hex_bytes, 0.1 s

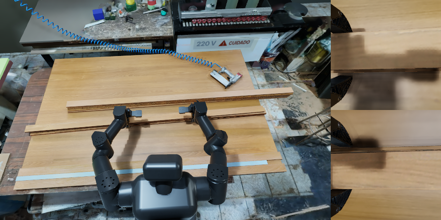R 215 1396 743, -2 98 20, -6 -20 98, 73. L -304 1399 695, -1 99 15, 6 15 -99, 73. Camera 1424, 0 87 50, 100 0 0

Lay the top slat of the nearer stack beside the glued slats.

8048067B88388057E64367FC7FA7B77BF7F87E3434
